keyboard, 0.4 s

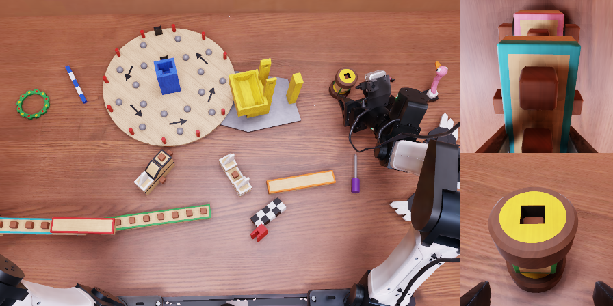R 311 842 436, -27 52 81, 95 0 32, 62. L -483 815 121, 4 100 -2, 2 2 100, 31. Camera 895, 1 95 33, 100 -1 0

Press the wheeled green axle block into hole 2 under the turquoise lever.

R> a8 f10 w10 e1 x1 L> x11
